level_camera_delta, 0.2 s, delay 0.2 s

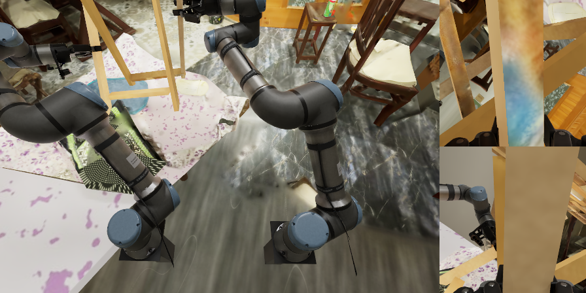R -167 448 884, -99 11 7, 4 -26 96, 43. L -531 615 879, 88 20 43, -45 65 61, 45. Camera 1008, -1 85 53, 100 1 0

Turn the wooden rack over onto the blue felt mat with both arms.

R489515503514498506460 L475480509514497512459
